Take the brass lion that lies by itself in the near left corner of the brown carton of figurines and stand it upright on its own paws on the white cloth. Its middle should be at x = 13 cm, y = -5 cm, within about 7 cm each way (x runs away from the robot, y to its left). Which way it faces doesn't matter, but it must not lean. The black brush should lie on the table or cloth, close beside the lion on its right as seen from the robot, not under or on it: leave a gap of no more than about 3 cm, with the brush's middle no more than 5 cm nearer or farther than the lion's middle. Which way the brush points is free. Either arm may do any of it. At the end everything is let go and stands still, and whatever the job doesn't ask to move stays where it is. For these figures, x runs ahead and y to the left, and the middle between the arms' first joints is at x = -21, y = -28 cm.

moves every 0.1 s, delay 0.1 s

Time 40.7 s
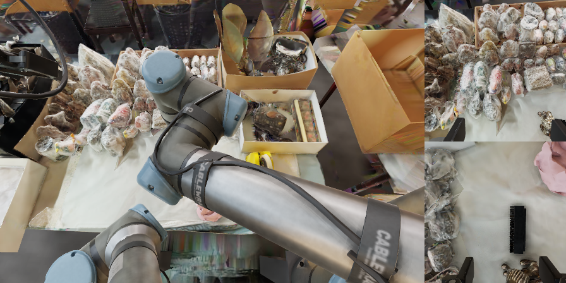C563 R481647324502600509479509403070 L413583327501588548600502495087

hold
hold
hold
hold
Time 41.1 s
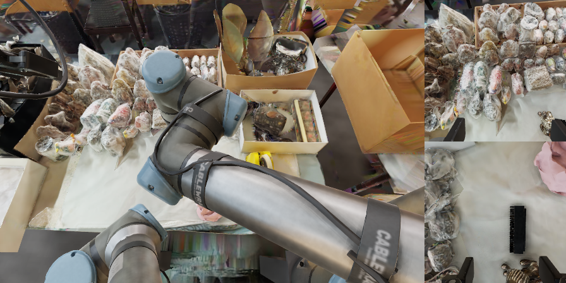C563 R481647324502600509479509403070 L413583327501588548600502495087

done
